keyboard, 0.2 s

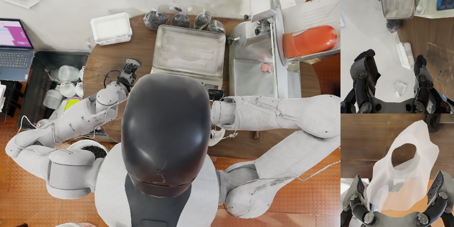R 205 1065 293, 1 99 15, 100 0 -6, 120. L -135 982 506, 32 47 83, -17 89 -43, 67. Camera 1198, 1 95 30, 100 -1 0

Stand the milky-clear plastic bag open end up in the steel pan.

R> x3 L> x1
